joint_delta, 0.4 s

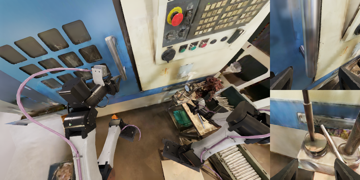R joints -29 136 47 25 -65 -59, 367 -242 121, 60 70 -38, 74 -67 -6, 46. L joints 25 37 62 -45 27 2, 230 232 550, 95 -7 -32, -2 -99 14, 59. Camera 55 -6 890, 35 29 -89, 33 -93 -17

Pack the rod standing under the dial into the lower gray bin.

R496509508514459485499 L497498503495493502501
